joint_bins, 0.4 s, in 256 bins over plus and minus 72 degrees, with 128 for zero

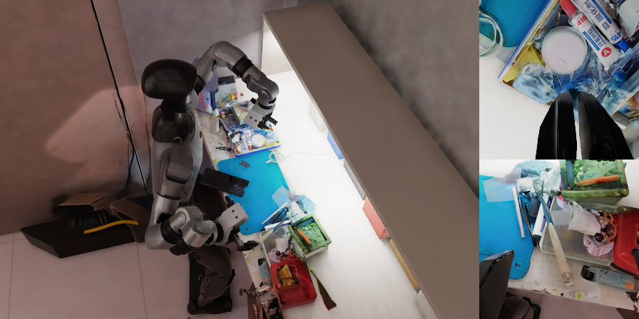R joints 14 -38 -65 -49 10 77 84, 172 -273 153, 74 32 -59, 39 -92 0, 81. L joints -114 68 -110 -8 -20 4 -78, 255 158 100, -10 11 -99, -75 64 15, 4. Camera 101 -850 1196, 5 62 -78, 100 -8 0

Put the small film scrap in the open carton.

128 128 128 128 128 128 128 255 130 145 125 142 146 72 125 0
